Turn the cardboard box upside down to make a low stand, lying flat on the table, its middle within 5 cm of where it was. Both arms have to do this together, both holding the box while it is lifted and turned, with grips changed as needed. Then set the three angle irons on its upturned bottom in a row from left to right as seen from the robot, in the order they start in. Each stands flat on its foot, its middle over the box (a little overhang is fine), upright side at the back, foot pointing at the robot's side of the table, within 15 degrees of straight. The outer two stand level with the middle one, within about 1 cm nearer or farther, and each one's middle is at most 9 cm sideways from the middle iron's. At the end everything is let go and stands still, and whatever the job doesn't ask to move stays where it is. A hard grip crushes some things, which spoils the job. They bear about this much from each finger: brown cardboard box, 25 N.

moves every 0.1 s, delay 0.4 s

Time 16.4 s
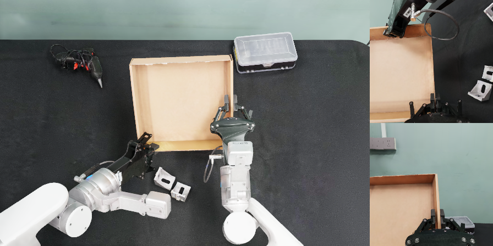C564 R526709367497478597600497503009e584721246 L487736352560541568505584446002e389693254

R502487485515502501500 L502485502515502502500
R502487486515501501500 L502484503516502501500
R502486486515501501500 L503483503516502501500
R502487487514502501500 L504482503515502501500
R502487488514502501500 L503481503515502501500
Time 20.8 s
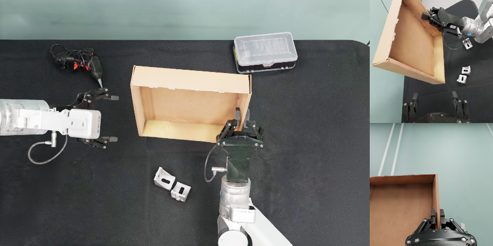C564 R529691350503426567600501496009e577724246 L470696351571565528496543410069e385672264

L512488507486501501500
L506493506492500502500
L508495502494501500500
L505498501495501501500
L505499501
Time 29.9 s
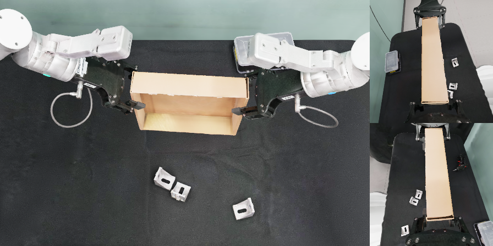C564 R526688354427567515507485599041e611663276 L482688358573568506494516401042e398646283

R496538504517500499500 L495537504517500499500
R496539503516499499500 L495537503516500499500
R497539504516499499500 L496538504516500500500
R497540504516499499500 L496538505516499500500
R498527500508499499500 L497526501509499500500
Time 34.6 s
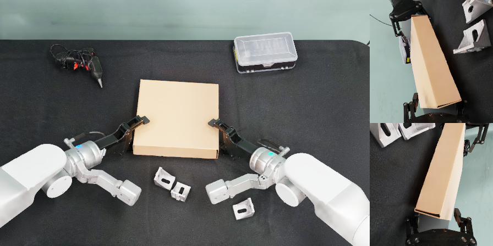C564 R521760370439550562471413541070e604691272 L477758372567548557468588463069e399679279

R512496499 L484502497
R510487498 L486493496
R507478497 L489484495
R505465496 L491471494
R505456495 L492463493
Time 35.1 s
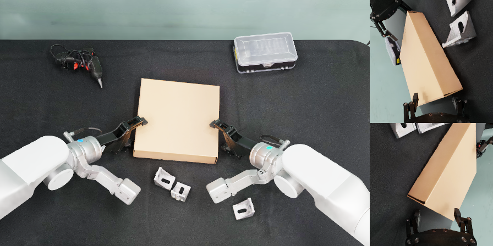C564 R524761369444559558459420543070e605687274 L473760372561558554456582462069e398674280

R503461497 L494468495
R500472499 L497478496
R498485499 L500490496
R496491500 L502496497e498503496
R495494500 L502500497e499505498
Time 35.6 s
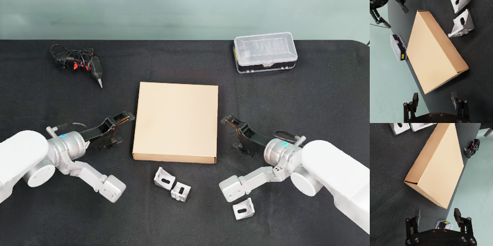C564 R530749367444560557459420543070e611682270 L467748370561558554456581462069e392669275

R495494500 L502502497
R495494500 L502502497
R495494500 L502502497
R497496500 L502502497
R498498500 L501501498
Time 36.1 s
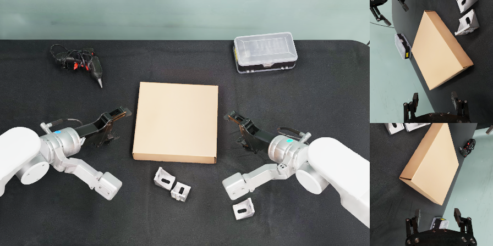C564 R531745367444560558459420543070e613679268 L466744370561558554456582462069e389667273

R498499500
hold
hold
hold
hold
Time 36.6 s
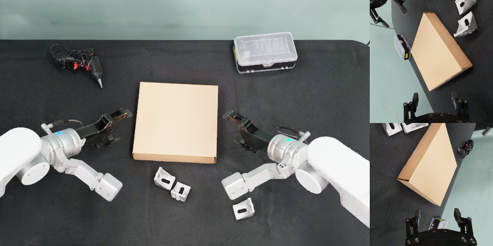C564 R530744367443559558459419542070e613679268 L467744369561558554456581462069e389667273

R507499498 L504502496498499502460
R515499497 L509504491496497505460
R529500497 L516503485495495507465
R535500495 L521505479493494508484
R532501495 L520505481494496507494
R524501496 L522505480492495508500
R520501496 L523507477490492510500
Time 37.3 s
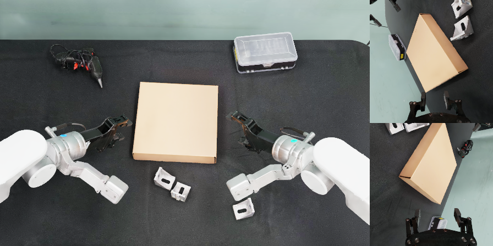C564 R533743366443558557459419542070e615678267 L468746366556564553453577457033e389667273

R513502498 L527505476489493510500
R506502500 L525506477488493511500
R503502500 L523504480489492511500
R503502500 L521504482489493509500
R502502500 L513502491494496505500
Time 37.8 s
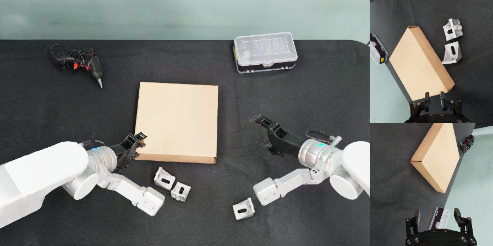C564 R545743363443558558459419542070e620675261 L477750355536580548448560439023e394665279

R502502500 L510500495494495505500
R502501500 L509502491490493507500
L512500494493496505500
L509500496494495505500
L506501495492494506500
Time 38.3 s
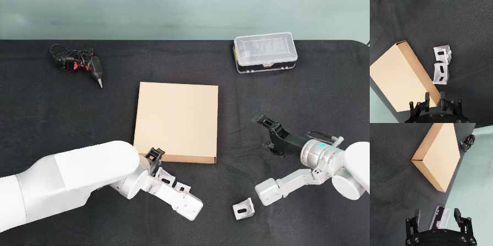C564 R546743363443558558459419542070e620675260 L484753345516592535449538423023e407664289

L508501496493495505500
L505500498496497503500
L504501497493496504500
L503502495489493507500
L505500498492495505500
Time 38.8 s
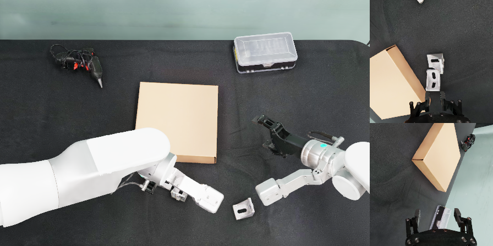C564 R546743363443559558459419542070e620675260 L488754341502598522454520414023e419663295

L504500500495496503500
L501501499495496503500e518488505
L502500499497498502500e513488504
L499498505
hold
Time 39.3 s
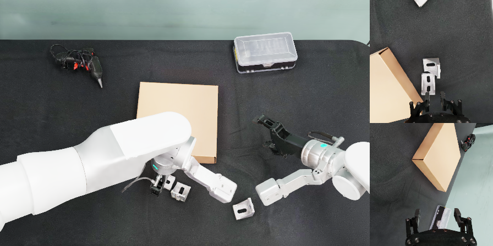C564 R546743363443559558459419542070e620675260 L490755339493599508461504408023e429662298

hold
hold
hold
hold
hold
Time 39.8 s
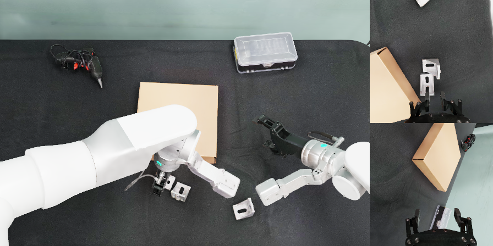C564 R546743363443559558459419542070e620675260 L490755339491599504463500407023e433659299

L500503500
L499507501
L499516501
L499520500
L499516499e505502501
L499513499e505499501
L498510502
L499510500
L500510499
L500509499
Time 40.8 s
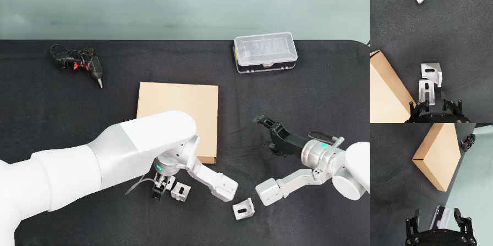C564 R546743363443559558459419542070e620675260 L489762339491599504463500407023e435662299

L500506499
L500506499500499500489
L500507500500500500489
L500507500500500500493
L500504500500500500487
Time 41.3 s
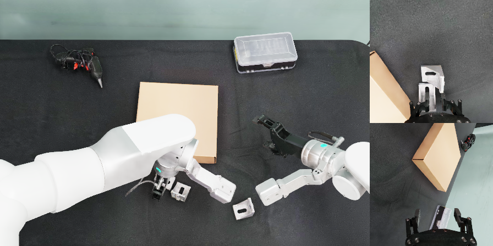C564 R546743363443559558459419542070e620675260 L489766340490599504463500407023e436664299

L500502499500500500488
hold
hold
hold
hold
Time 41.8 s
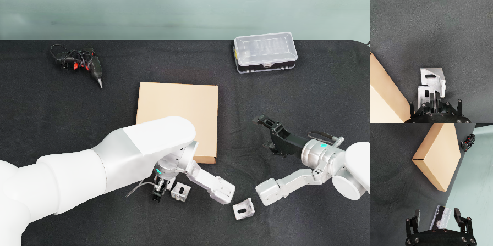C564 R546743363443559558459419542070e620675260 L489768340490599504464500407004e437665299

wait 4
L500492500
L500485500
L500469502
L500458503
L498465509501506499498
L495478512501512499498
L491490513501516500498e499481500
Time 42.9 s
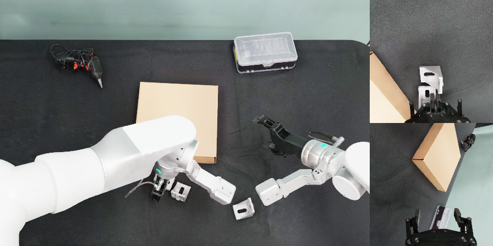C564 R546743363443559558459419542070e620675260 L489765339490599503463499407003e436663299

L490495515501518500498e501483500
L489496517501518501498
L490497516501518501498
L490498515500518501498
L489498516500518500498
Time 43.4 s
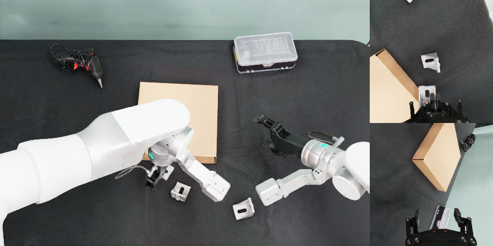C564 R546743363443559558459419542070e620675260 L487754343492600505446500416003e433653299

L489498517501518500498
L488498516501518500498
L489498516501518500498
L489498516500518500498
L489497516500518500498
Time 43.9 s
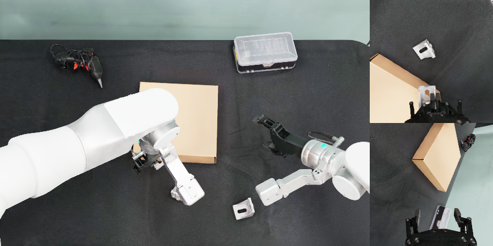C564 R546743363443559558459419542070e620675260 L483753350494600508420500441003e433651299

L489498516501518500498
L490498515501518500498
L490498515500517501498
L493498510500509501498
L496502507500506500498
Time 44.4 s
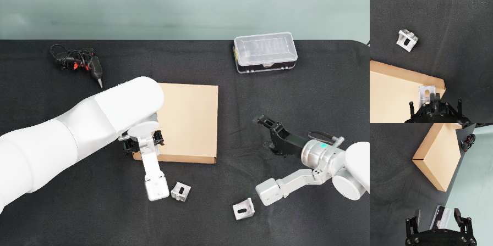C564 R546743363443559558459419542070e620675260 L478753357498600510404501473003e432651299

L497505506500508500498
L496505506500508500498e498509500
L498503505500506500498e498508500
L500504503
L500505502501501500498
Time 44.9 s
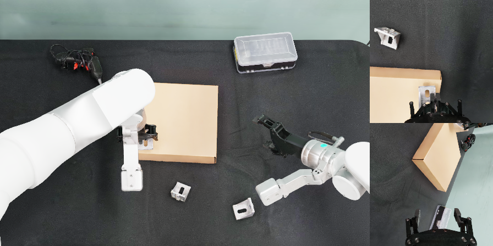C564 R546743363443559558459419542070e620675260 L475754363500599510400500496003e433652299

L501505501
L500504501
L500502502
hold
hold
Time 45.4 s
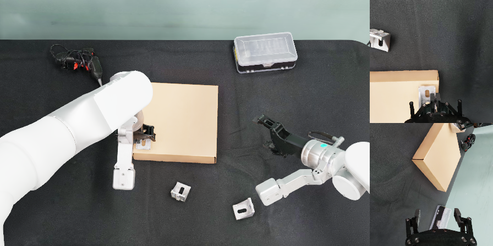C564 R546743363443559558459419542070e620675260 L474757364500599510400500503003e433655299

hold
hold
L500499501500501500517
L500499500500501500517
L500499500500500500513
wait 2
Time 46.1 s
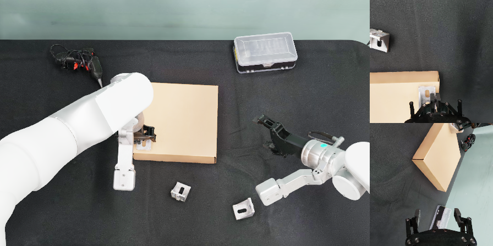C564 R546743363443559558459419542070e620675260 L474758364500599511400500503004e433656299

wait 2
L500494500
L500489500
L500478499
L500469498
L500473500
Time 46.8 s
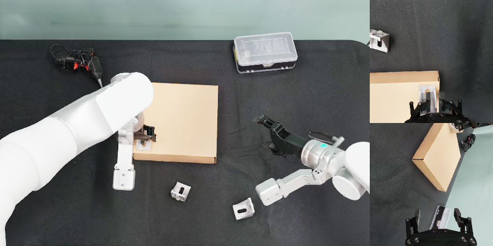C564 R546743363443559558459419542070e620675260 L474757364500599510400500504019e433655299

L501482500
L501492499
L501496500
hold
hold
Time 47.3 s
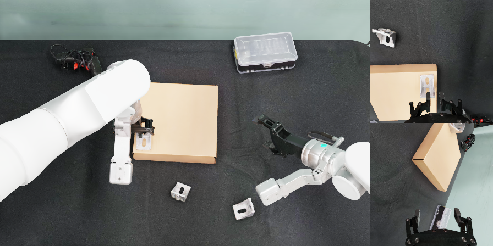C564 R546743363443559558459419542070e620675260 L473747364500599511400500503019e430649298

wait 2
R499502493498502497487 L493500499500500499540
R497504487497503495487 L484500498500500500540
R492505478495504494491 L472500498500500500539
R492507474493506493500 L466500498500500500520
R490505474493505493500 L465500498500499500508
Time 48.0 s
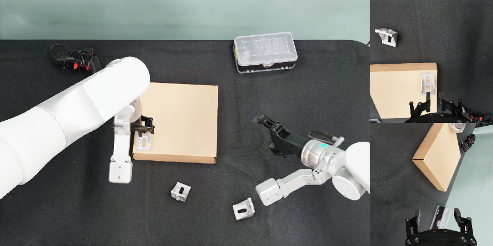C564 R546744363444560558459420543068e620675260 L473745364501599511400500504025e429648298

R491505475493505493500 L466500497
R491505475492506493500 L464501497
R490505477492505494500 L466501497
R489505476491506493500 L473500498
R490506473489509490500 L479500498
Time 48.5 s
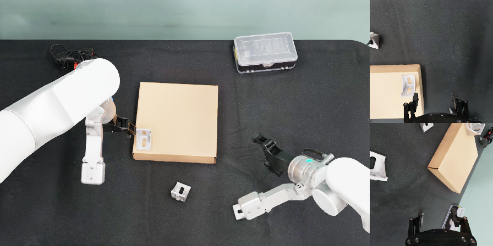C564 R544747352459572556454431556057e621674259 L459745363501599511400501504069e420646295

R487505473488508491500 L488500499
R488504476488507492500 L495501499
R492502487493504495500
R492501489493504495500
R496503486490507494500
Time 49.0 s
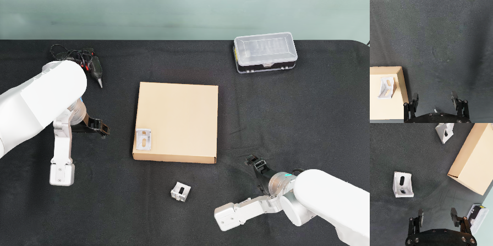C564 R542751339480587545456451575057e618675264 L446745363501599511400501503069e412646292

R493501491493505496500
R496502493493505495500
R497502492491506495500
R496501494492505496500
R497501497495503497500e489485514
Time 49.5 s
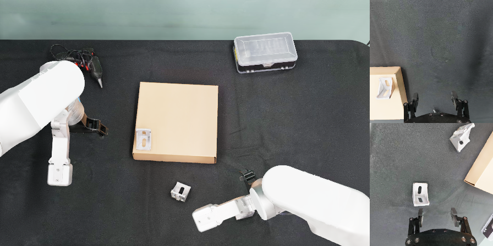C564 R539753331494595530461470587057e611675274 L445745363501599511400501503069e411646291

R498501496493505496500e485481517
R500499497491507494500
R498499498493505496500
R498500499494503497500
R499501498494504497500e487484511
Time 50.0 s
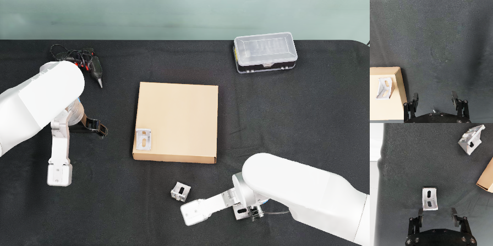C564 R537754326503599516468486594057e604672281 L445745363501599511400501503069e411646291

R499500500497502499500e491485508
R502498504
hold
hold
hold
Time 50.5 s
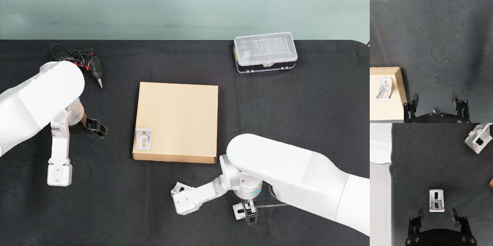C564 R537755324509600502476500597057e597668287 L445745363501599511400501503069e411646291

R500504500
R500507500
R501515499500501500500
R500520499e493499504
R500516498e493494505
R502510502
R501510502
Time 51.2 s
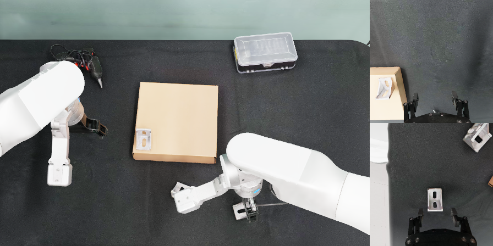C564 R537756325510600503476499597057e597667287 L445745363501599511400501503069e411646291

R501511499
R500510499
R500509500e495498503
R500506500e495496504
R501504501500500499485
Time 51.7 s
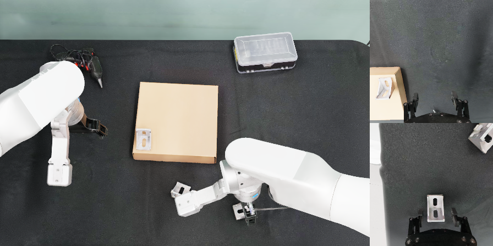C564 R538763325510600503477499597057e595667289 L445745363501599511400501504069e411646291

R500506501500500499485
R499506500500500500491
R499503499500500500460
R500501500500500500460
R500501500500500500467
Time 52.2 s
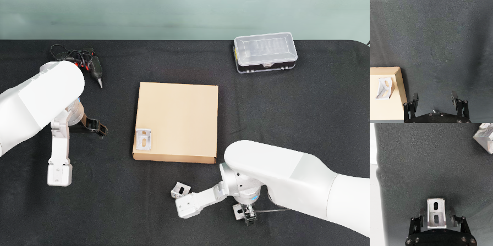C564 R538767325510599503477500597048e594667289 L445745363501599511400501504069e411646291

R500501500500500500466
R500500500500500500466
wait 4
R500493500
R500486500
R499471501
R498460502
R495466509501494501490
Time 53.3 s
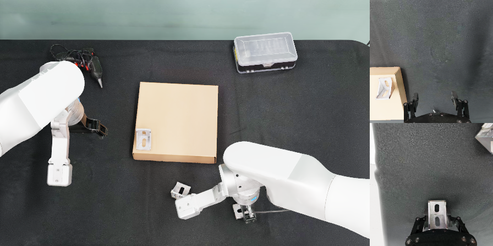C564 R538768325510599502477500597035e593667289 L445745363501599511400501504069e411646291

R493476513501489500490e493474505
R491488516501486499490e485477508
R490494522502483500490
R490498521500482500490
R490499520500483499490
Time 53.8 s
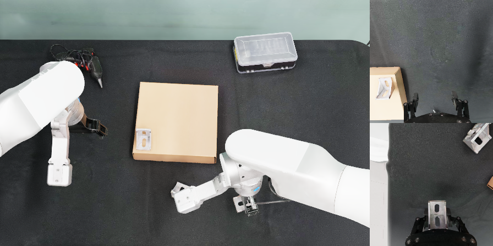C564 R537755326509600502472501596035e594660290 L445745363501599511400501504069e411646291

R489499520501483499490
R489499520500482499490e480488507
R489498520500482499490e478487506
R489497523502482499490
R489498522501482500490
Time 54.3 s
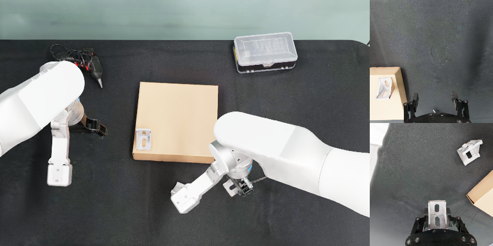C564 R531753336508600506443500582035e587654293 L445745363501599511400501504069e411646291

R489499520500483500490
R489500520500483500490
R488500519500482500490
R489500520501483499490e479499503
R488500520501483499490e478500503
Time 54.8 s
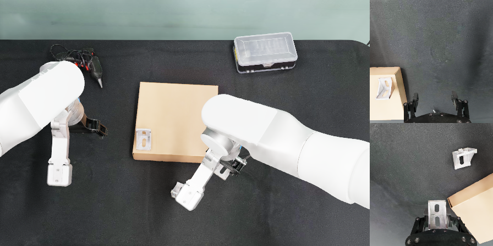C564 R525752347506599508418500558035e577651296 L445745363501599511400501504069e411646291

R489498521501482499490
R490499518500484500490
R494500511500490500490
R495503509501493500490
R495505508500493500490
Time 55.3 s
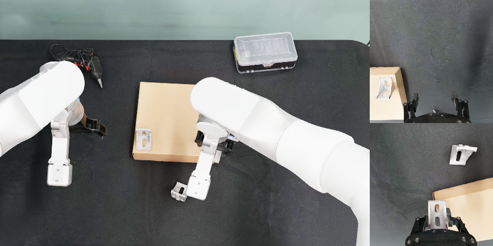C564 R519752357503599510404500527035e568653298 L445745363501599511400501504069e411646291

R496506506500494500490
R497505506500495500490
R498503504500497499490
R498504502e499510500
R499506501e501511500
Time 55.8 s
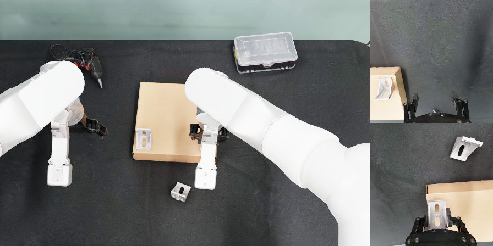C564 R516754363501599510400500509035e562656299 L445745363501599511400501504069e411646291

R498507500499499501490
R499504501
R498501500
hold
hold
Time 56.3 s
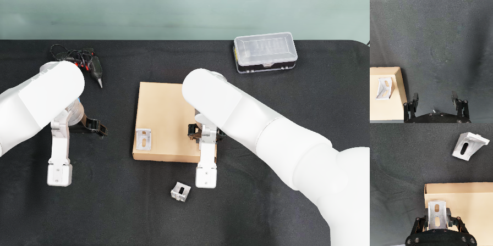C564 R516757364501599510400501505035e560660299 L445745363501599511400501504069e411646291

hold
R499499499
R499500497
R500499497500500500514
R501499499500500500512
R501499500500500500510
hold
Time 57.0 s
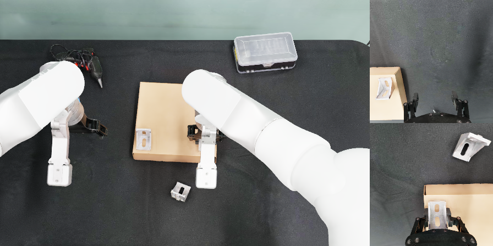C564 R515757364501599510400500505035e559661299 L445745363501599511400501504069e411646291

hold
hold
hold
R500495500
R500489500
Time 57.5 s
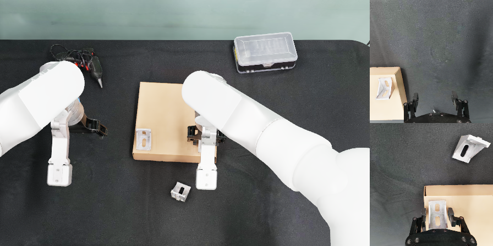C564 R515757363501599510400500504045e560660299 L445745363501599511400501504069e411646291

R500477500
R500469499
R500473500e511489500
R499482500e508495500
R499493499
R499497500
hold
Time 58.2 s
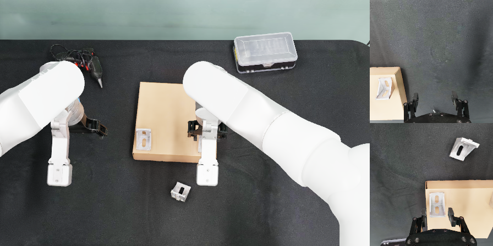C564 R516748363501599510400501504045e562655299 L445745363501599511400501504069e411646291

hold
hold
R496502493498502500511
R492505486496504500511
R486509477494506501507
R483512470492508501500
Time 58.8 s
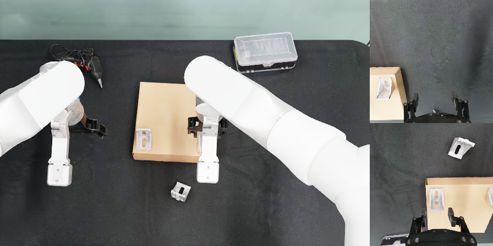C564 R515745363501599510400500504046e564654299 L445745363501599511400501504069e411646291

R484511471492507501500
R484511472492507501500
R485510474492508501500
R486510477492507502500e491500500
R490507484495504501500e492497500
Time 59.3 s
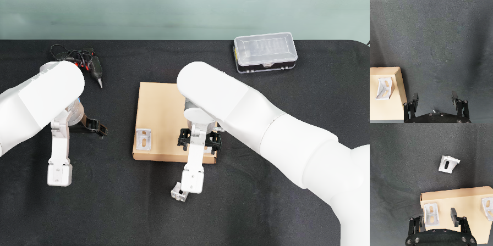C564 R510748353500600501401500516056e563656299 L445745363501599511400501504069e411646291

R496505491497504500500
R495504489495505501500
R495505489495505501500
R495504492496504501500
R496503493496504501500e494498500
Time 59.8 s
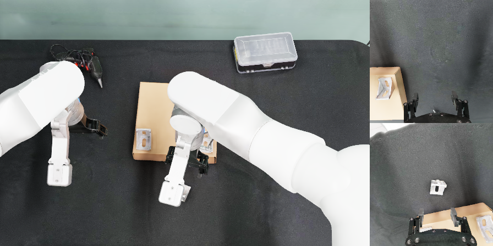C564 R503752343496599489404500527056e560657299 L445745363501599511400501504069e411646291

R497503495497503501500e494495500
R499503498498503500500
R498503495497503501500
R498503495497503501500
R499502497
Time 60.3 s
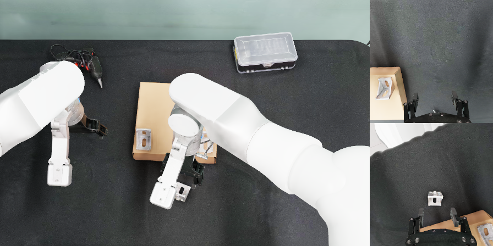C564 R501753338492598481406500535056e558659299 L445745363501599511400501504069e411646291

hold
hold
hold
hold
hold
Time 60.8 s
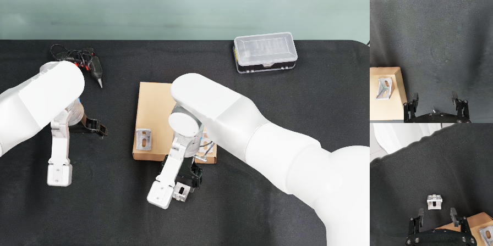C564 R500754336490597478408500538056e558659299 L445745363501599511400501504069e411646291

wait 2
R500504499
R499507498
R499515498
R500520498
R500516497500499499500
R500512498
R500511499
R501512498
